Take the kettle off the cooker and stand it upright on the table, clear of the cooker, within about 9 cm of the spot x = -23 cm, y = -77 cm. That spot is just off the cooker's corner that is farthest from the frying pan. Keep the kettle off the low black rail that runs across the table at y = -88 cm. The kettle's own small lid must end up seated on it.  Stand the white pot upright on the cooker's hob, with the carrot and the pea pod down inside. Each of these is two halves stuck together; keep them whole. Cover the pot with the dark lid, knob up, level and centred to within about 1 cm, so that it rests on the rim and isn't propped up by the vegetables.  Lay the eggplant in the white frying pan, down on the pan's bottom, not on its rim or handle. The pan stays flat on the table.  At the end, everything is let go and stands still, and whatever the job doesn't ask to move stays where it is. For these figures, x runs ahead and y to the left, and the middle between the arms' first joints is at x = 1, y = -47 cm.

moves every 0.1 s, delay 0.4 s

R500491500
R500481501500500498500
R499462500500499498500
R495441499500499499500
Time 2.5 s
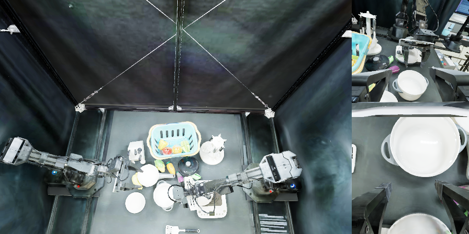C564 R512793283446584492485499599065 L471757299597523488506524597065

R494428500500500499500
R495421501500500498500
R506421503500498495500
R517423505501497493500
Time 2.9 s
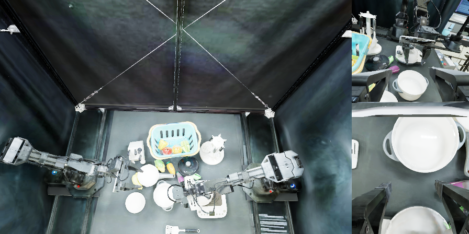C564 R514785283451587492484499599065 L471757299597523488506524597065

R537443510502496490500
R553461515503495488500
R558477517503494488500
R557486516502494488500
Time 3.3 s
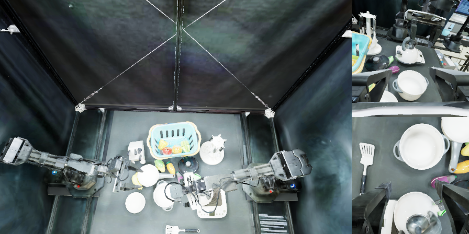C564 R516762283459591492481500598065 L471757299597523488506524597065

R544500513502497490500
R531508511502498493500
R516511507501499497500
R507510505
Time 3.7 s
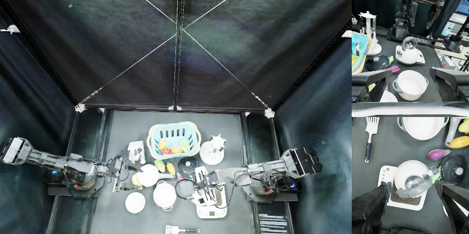C564 R536753287475597493472500596065 L471757299597523488506524597065

R502508504
R500505503
R499501503
R499499503
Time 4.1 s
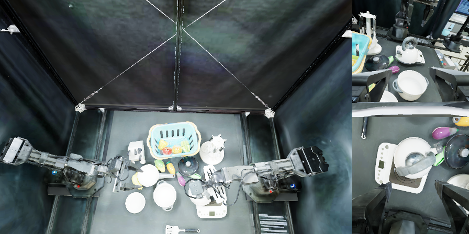C564 R544757288482598494470501595065 L471757299597523488506524597065

R499498503
R499498503
R499498503
R500498503
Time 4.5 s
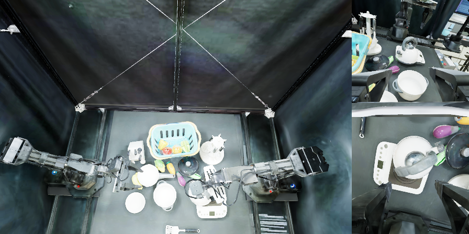C564 R544759288482598494470501595065 L471757299597523488506524597065

R500498503
R499498503
R499498503
R499497503
R499498503
R499497503
R499498503
R499498503500508500500 L506502498505502504495
R498498503500515500500 L512505496510505507495
R496497503500527499495 L523508495519509513494
R496497503500535498495 L531512495526512518500
R494497501500539499493 L534515497529515521500
R493498501500540499500 L534517500530517522500
R492499502500541498494 L531518505528517523500
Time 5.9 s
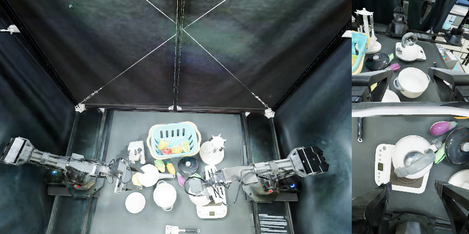C564 R544759289482598496488501599063 L474759297593533486510514599059

R492500502500541498500 L530518509527517523500
R492507503501536498495 L527517513526518523500
R492513503501531499500 L524516516525518523500
R493520503501518500500 L520516515519514518500
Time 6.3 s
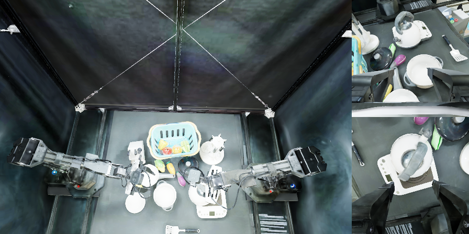C564 R543759289486599504540502592055 L486767297577563488530482594058

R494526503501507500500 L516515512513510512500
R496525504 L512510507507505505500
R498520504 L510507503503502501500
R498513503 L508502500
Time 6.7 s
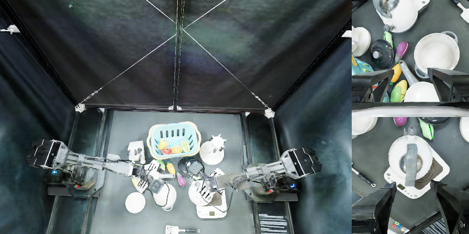C564 R541763290491599509572500569051 L494776302553585496557468576058

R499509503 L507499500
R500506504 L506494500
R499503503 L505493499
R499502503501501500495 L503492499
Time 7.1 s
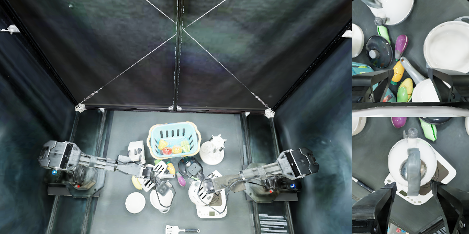C564 R541771290491599509572500569051 L496782303547588500562467571058

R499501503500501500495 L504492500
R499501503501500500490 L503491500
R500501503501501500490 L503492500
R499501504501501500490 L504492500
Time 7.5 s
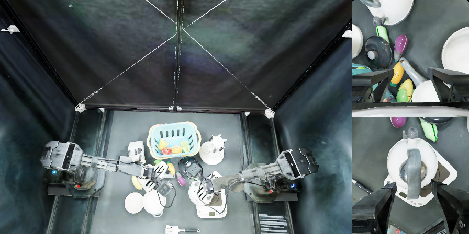C564 R541772290491599509573500569048 L497783303547588500562467571058

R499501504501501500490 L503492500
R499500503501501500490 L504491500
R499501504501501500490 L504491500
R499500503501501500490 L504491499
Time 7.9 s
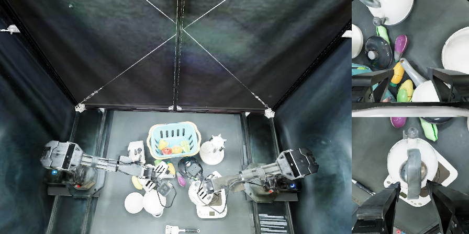C564 R541772290491599509573500569035 L497783303547588500562467571058

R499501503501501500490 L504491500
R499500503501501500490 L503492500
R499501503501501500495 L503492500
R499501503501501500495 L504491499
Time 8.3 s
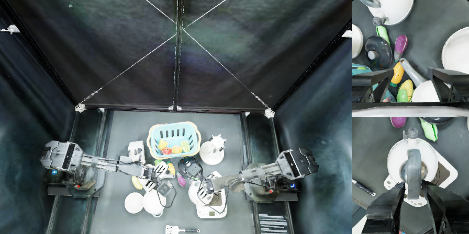C564 R541772290491599509573500569021 L497783303547588500562467571058

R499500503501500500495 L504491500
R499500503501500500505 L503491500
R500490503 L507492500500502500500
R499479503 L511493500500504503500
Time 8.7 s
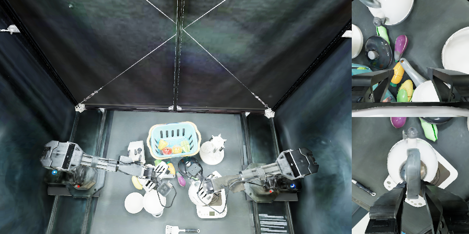C564 R541772290491599509573500569020 L497783303547588500562467571058

R505461495500495501500 L513494501500506504500
R511446486500489502500 L512494501500506505500
R527454468500476503500 L523496502501514512500
R539469453499465503500 L534497502503521520500
R547486445499459502500 L540502503503526526500
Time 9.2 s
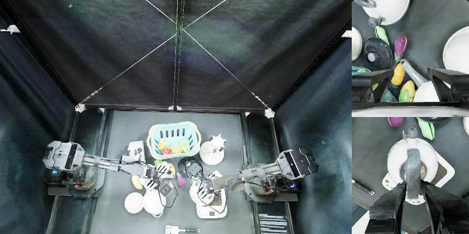C564 R542768290494599510572498569020 L499784304543590498567469567058

R551496445500458501500 L542505503503527527500
R551500446500458501500 L531515501502520520500
R551501447500458501500 L521523499501514513500
R550507448500459501500 L511524498500507505500
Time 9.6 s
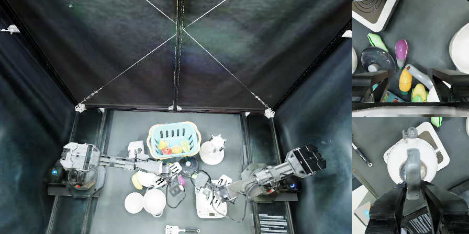C564 R554757275489599505541500591020 L509787305520598495587485547058

R549513448500460501500 L506521497500503500500
R536531461500470501500 L504512497
R524548474500481500500 L502507497
R509550488500491500500 L501501497
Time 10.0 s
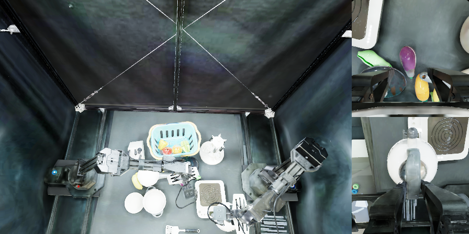C564 R572758256488599499490500599020 L516799305496600496596505529058

R502543496500496500500 L501497497
R499530499 L501493496
R499522500 L501492496
R498514500 L501491497499501499495
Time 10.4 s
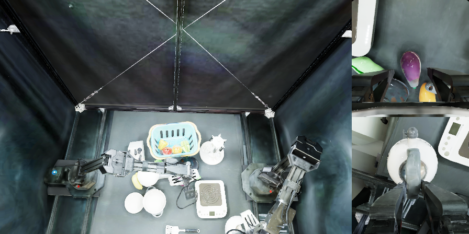C564 R583771245488599495462501593020 L517805306497600496596504529058

R498509500 L501490497499501499495
R498506501 L501489496499501498490
R498503501 L502487497499501497490
R498502501 L502488496499501498490
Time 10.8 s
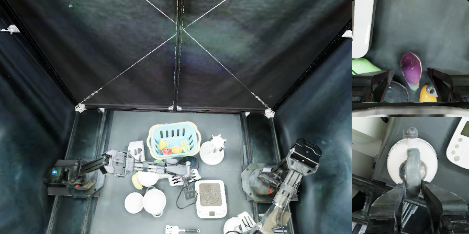C564 R583780245488599494461501592020 L517807306497600496596504529056

R498502501 L502487496499501498490
R498501500 L502486497499501498490
R498501500 L503487497499501498490
L503486497499501497490
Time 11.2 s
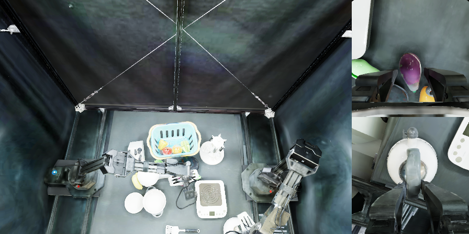C564 R584781245489599494461501592020 L517807306496600496596505529043

L503486497499501497490
L503486497499501497490
L503486496499501497495
L503486497499500497495
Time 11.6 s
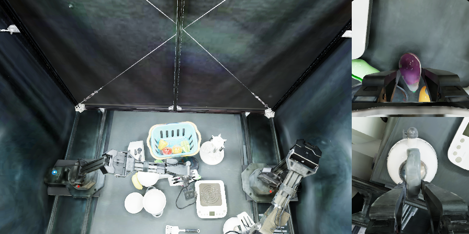C564 R583781245489599494461501592020 L517807306496600496596505529033

L503486496499501497495
L503487497499500497505
L503487497
L503487497
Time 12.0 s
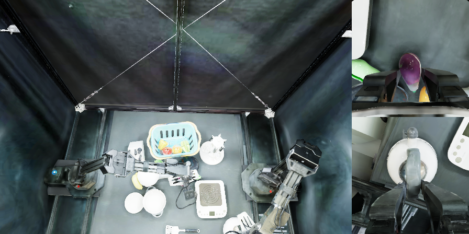C564 R583781245488599494461501592020 L517807306496600496596505528032

L502486497
R499500500500500500520 L500479495499500498490
R500500500500501500520 L497473494
R500498499500501500513 L496456494
L499438494499501496490
R500498499 L479438498499509495490
R500497499 L458444500499518494490
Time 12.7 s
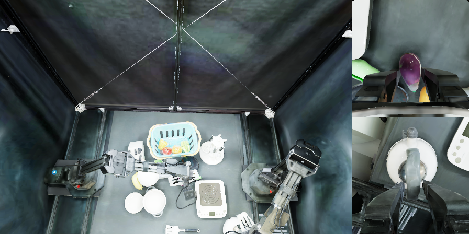C564 R583781245488599495460500592038 L516807306495600496596506528032

R500497499 L440462502499523494490
R500497498 L433478503499525494490
R500497498 L430490504500525495490
R500497498 L429495505500525495490
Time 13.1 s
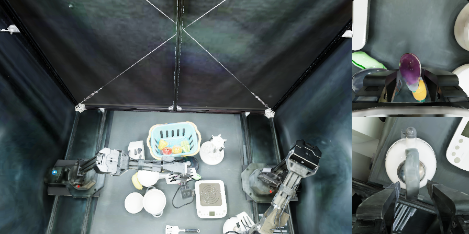C564 R583782245488599496460499592039 L508793306495600496598506519032

R500493499 L441511505500520496490
R499489499 L453526504499515497490
R499485498 L472531503499508498490
R499483499498499501500 L486527501499503498490
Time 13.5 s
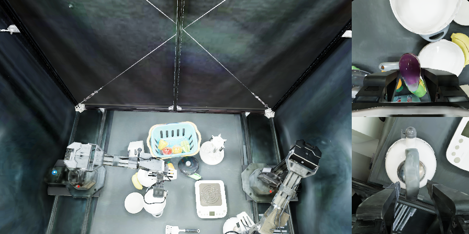C564 R583782245488599496460499592039 L484791308498600497599502486031

R495482500498498501500 L495518500
R491481502498497501500 L497514499
R485482505498495500500 L498509499
R481482506498494500500 L498505499
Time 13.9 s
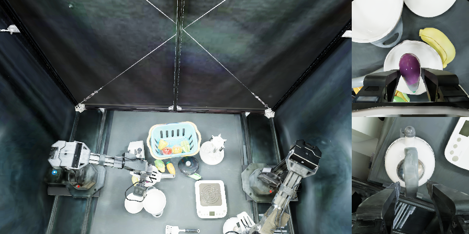C564 R583780246489599497460498592039 L473801309500600497596499473031

R479482507498493500500 L498502499
R479483507499493500500 L497500499
R461490514500485499500 L498498499500500500514
R443497521501478498500 L497498499500500500514
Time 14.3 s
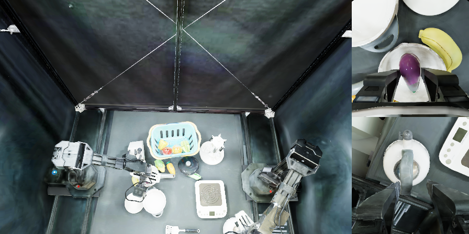C564 R579775247489599497453498588039 L473806309501600497596499473031

R431502527501475498500 L497498498500501500510
R429503528500474498500 L498497499
R430503527501473498495 L498487498
R430502526501473499495 L498478498
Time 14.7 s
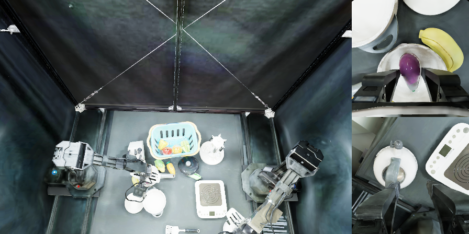C564 R566773252491600496435497576039 L473806309500600497596499473043

R430502526501473499500 L496459496499500498500
R430502526500473499500 L496444494499500495500
R429501527500473499500 L482441485500500488500
R430500527501473499500 L468444477500500481500
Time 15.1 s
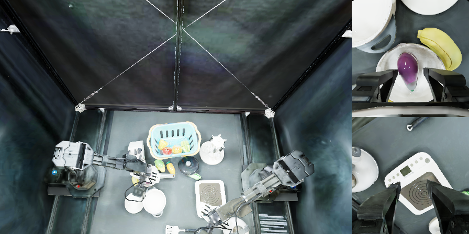C564 R541776263496600497412498547035 L471804309499600498596500473044

R432499526501474499500 L457458470501501478500
R435498526501475500500 L453470470501502478500
R452503519500482500495 L461482476500502482500
R467509514500489501495 L469488481500502486500
